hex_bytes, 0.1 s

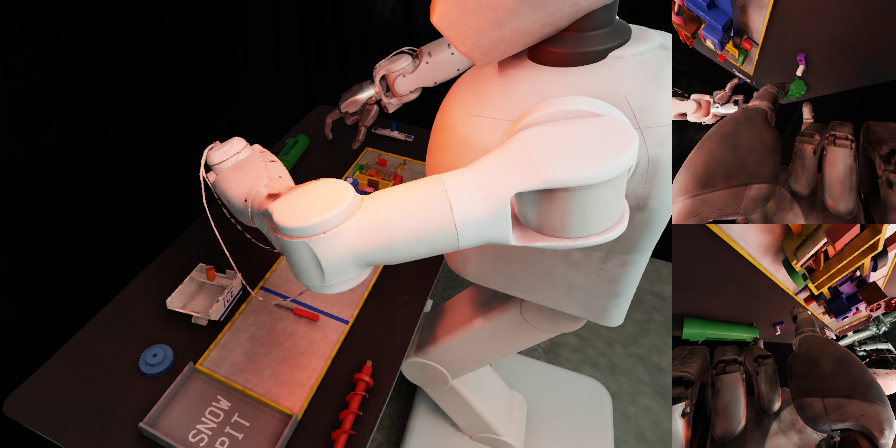R 22 663 1046, -23 93 -28, 89 9 -45, 61, tips -62 -57 200, -59 -131 201, -28 -77 96, -8 -81 90, 9 -89 81. L -175 621 828, 28 87 41, -82 -1 57, 31, tips -54 73 195, -52 113 196, -29 79 95, -10 81 92, 9 87 82. Camera 765, 0 68 73, 100 0 0

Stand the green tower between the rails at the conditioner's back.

8176F884582986B7A652A800800800800800800800800800800800800800800800800800800800800800A81800800800800800800800800800800800800800800800
